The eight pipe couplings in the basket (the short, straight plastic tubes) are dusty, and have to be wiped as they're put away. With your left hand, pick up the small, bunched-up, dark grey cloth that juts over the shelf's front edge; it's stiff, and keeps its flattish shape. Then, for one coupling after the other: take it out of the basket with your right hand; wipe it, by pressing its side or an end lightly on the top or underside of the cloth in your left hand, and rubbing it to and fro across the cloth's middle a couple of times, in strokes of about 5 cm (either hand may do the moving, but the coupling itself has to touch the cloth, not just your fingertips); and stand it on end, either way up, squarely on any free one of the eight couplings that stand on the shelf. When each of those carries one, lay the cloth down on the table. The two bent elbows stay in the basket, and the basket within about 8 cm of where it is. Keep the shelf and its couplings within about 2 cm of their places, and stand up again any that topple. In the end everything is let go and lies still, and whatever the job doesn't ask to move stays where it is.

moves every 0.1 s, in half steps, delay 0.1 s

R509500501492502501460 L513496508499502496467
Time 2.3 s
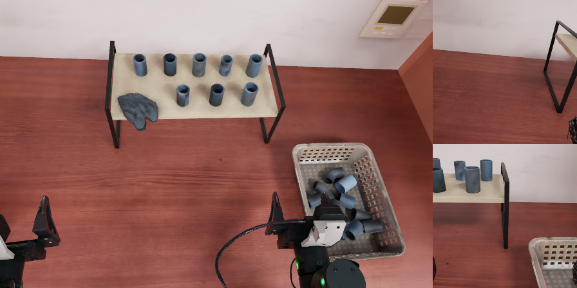C561 R557643304498510599600497503093 L428644294485508599599496515093

R518500503485506501460 L528494516497504491467
R531492504475510500477 L546488525494506483486
R537470504475512500494 L550476530497504478500
R542462507473512501500 L554458535499500473500
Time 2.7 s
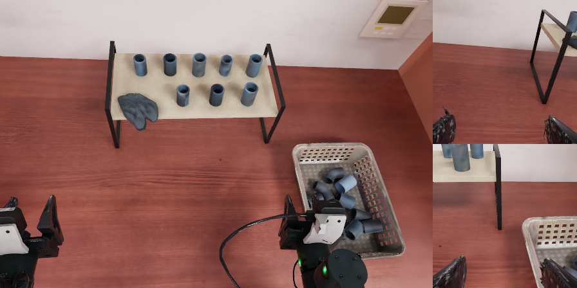C561 R561647304502525597600497498050 L435647297493514599599493508060

R542466507472512499500 L555448539501498470500
R528466508483506499500 L533452529502494474500
R528466509482506497500 L534452531504494473500
R535468509478508497500 L548448537504498469500
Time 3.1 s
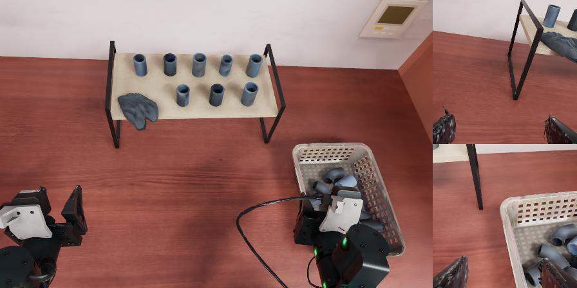C561 R568647304510545589599498490048 L445645302499520598598483504060

R530468509484506497500 L542450530504500475500
R533466510485508499500 L544452532503500472500
R539468510477510501500 L554448537504502469500
R532468513485508499500 L547446535506502473500
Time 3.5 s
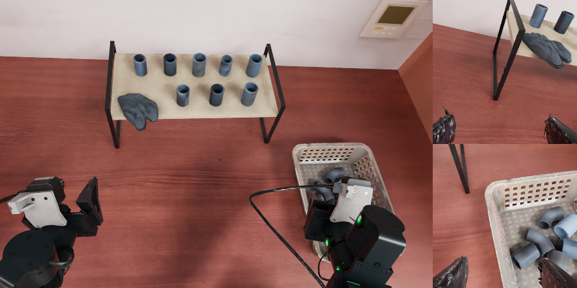C561 R573646304514560579599497485048 L454643307505523597596473501060

R536468513484508501500 L550452536503502472500
R541474509477510506500 L559450539503504470500
R537462515488508502500 L551450534506504473500
R535468516487508504500 L551452534503504472500
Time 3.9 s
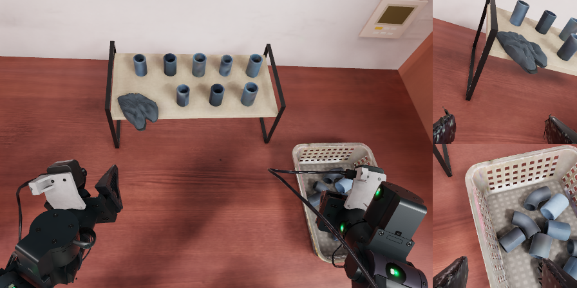C561 R579646305516573567598497479048 L462642312510526596593464500060

R532474508483508506500 L555454532503506472500
R537468515487508504500 L559452533503508472500
R539470515485508505500 L541458522503506478500
R538472513483510506500 L526462515505504484500
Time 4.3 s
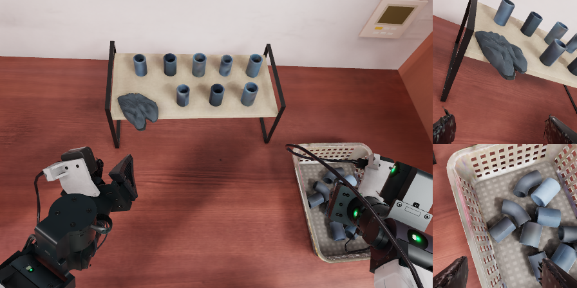C561 R584646305515582555597499474048 L468640316514527595590457499060

R539472515485510505500 L518464509506502487500
R530474513494506502500 L515468508506502492500
R527476512496506499500 L515468508506502492500
R526478508494506500500 L514468510506502492500
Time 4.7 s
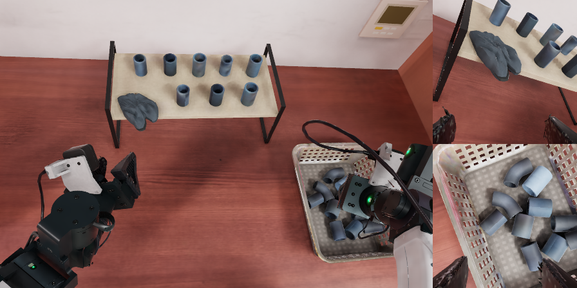C561 R587646306514588546596501471048 L469639316514527595589455499060

R529478511492506501500 L511476507504502494500
R531478511492508501500 L508488504
R531478511492508501500 L504494501
R528480509494506500500 L503498501
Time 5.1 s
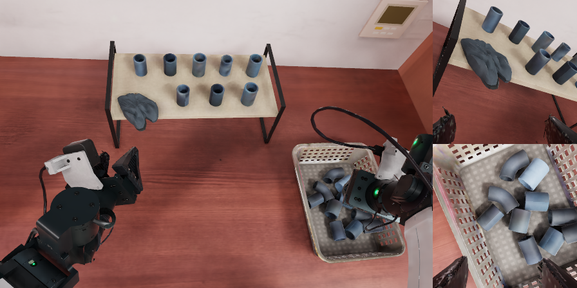C561 R589645306511592538595502468048 L470636317516524596588452498060

R524480509497506499500
R519482506
R515482506503502495500
R515482506503502495500
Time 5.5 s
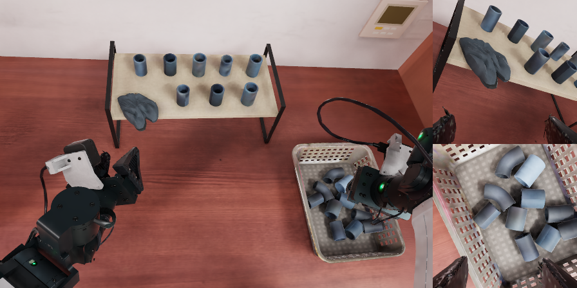C561 R591645307511593536594502467048 L470636317516525596588452497060

R515482506503502495500
R515482506504502494500
R512486504
R507492502
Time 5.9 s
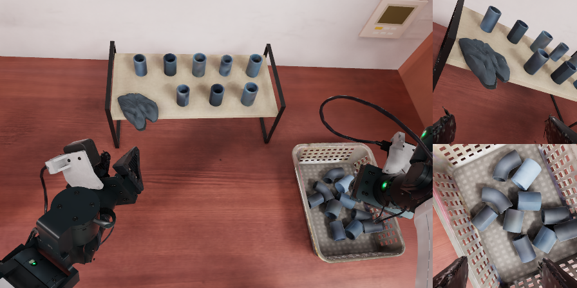C561 R592643307512592536594501466048 L471636317516524596588452497060

R503494503
R503496501
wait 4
R508500499501508504500 L501504504501496491500
R515502495500516506500 L503510508503494482500
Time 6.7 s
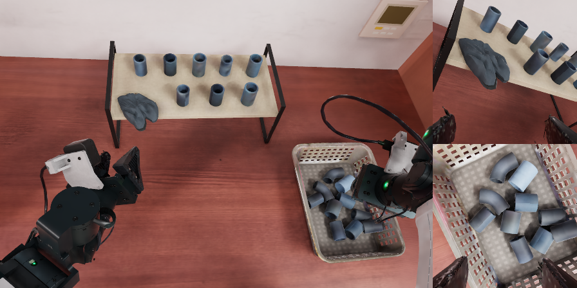C561 R593643307513592537594500465048 L471635318516523596587451497060

R527504491498530513500 L504524511503488470500
R532510487497538518500 L502538512500486462500
R534516482497546522500 L497560509495482460500
R534518480496550525500 L490570508492480458500
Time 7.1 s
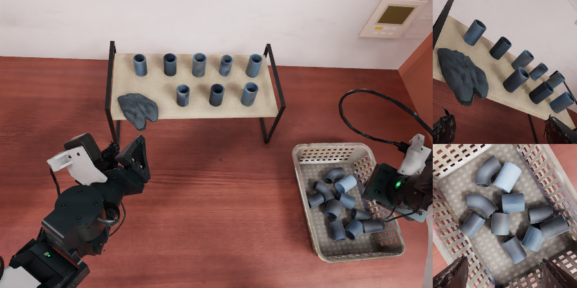C561 R599643305515593534587504450048 L474633322517511598575434495060

R534516482498552526500 L489570506492478458500
R533516485498552526500 L487568506492478456500
R531516485498552526500 L485568505494478456500
R531516485500552525500 L485566505494478456500
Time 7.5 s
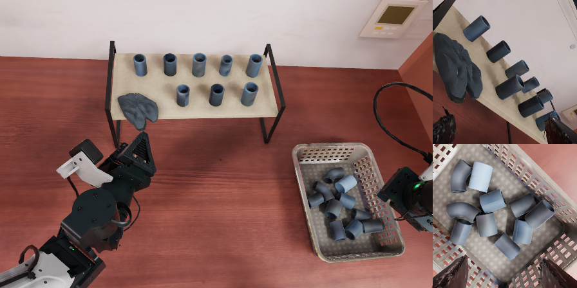C561 R607644302515595528570510429048 L476637326511504599556417497060

R531516485500554525500 L485568505492478456500
R531516485500554525500 L485562507494478456500
R530516488500554525500 L486554509497478453500
R529516486501554527500 L489546512499476452500
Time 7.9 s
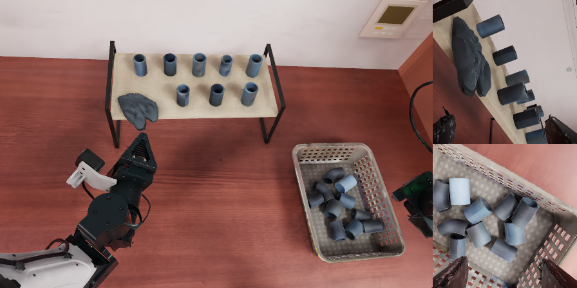C561 R614646299513596523548514413048 L476645328504503600536407501060

R531516485503554527500 L492538515501476451500
R531516485502554525500 L492534515503476451500
R513540496500538525500 L489532523501480458500
R496564506499524523500 L486528528499482465500
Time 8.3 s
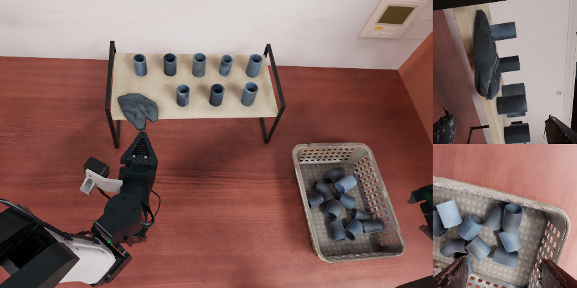C561 R620647296510597520525517405048 L477649331496500600515401501060

R486558509500512519500 L486518522500486475500
R479546501497508518500 L484512528499490485500
R478532497497504516500 L480514534497492492500
R480526496498504513500 L476512542497492497500
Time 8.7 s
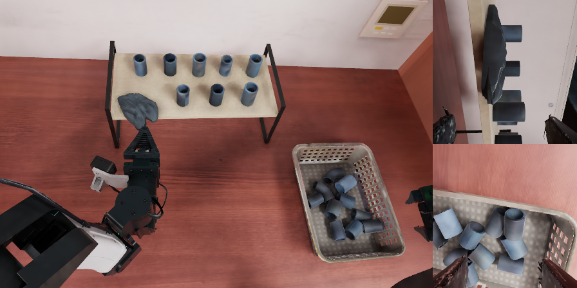C561 R622652297507598521518519404048 L478650337492499600501400499060

R480526496497504511500 L480516528494494500500
R482526496497504511500 L484516522494498500500
R484520497497502509500 L488516521
R489512499498500507500 L487514523
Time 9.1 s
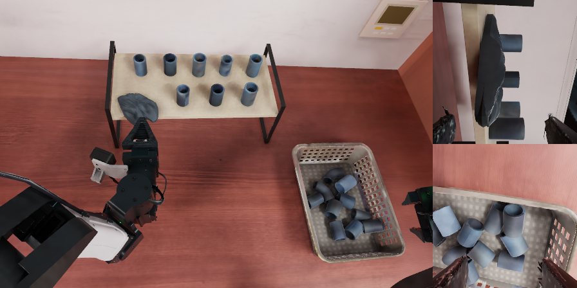C561 R620654297504598520517519403048 L476650341490499599500400499060

R494506500 L486518522
R494504500 L487518519495500504500
R496502499 L487518519495500504500
L487520519495500504500
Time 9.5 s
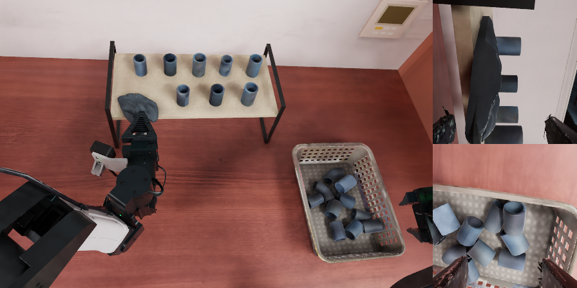C561 R620655297503598520516519403048 L476649344490499599499400499060

L488520515494498502500
L488520508492498503500
L489518504492498503500
L488516502
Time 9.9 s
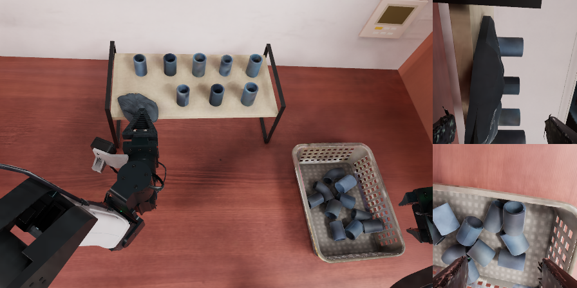C561 R620655297502598520516519403048 L476650346490500599500400500060

L488512502
L488512502
L488510502
L494508500
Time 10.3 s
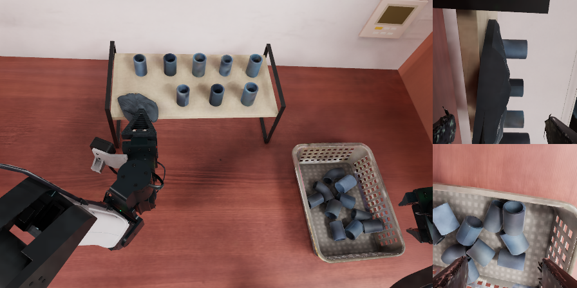C561 R620655297502598520516519403048 L475651346489501599500400501060

L496506499
L499506498
L497504499
L497504499
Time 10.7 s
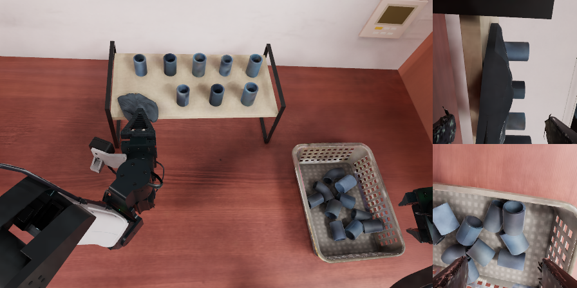C561 R620655297502598520516519403048 L475651346489502599500400502060

L497504499
L499504498
L499504498
L499504498
L499504498
L499504498
L499504498
L499504498
L499504498
L499504498
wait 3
R501494502501504491500 L499502498501500502460
R501486504503506484500 L499500498501500502460
R497478505506512475500 L503494489500502500462
R493466504506516468500 L506484479502504499479
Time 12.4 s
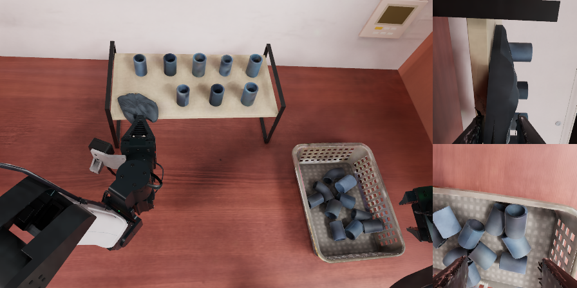C561 R620655298507597521515520403048 L474652346489502599501400502014

R492458503506520462500 L516478454500510500487
R496458501507522458500 L525472435500514500487
R497498491497518480500 L542472423500522500487
R497534484488514502500 L554476421502526499490
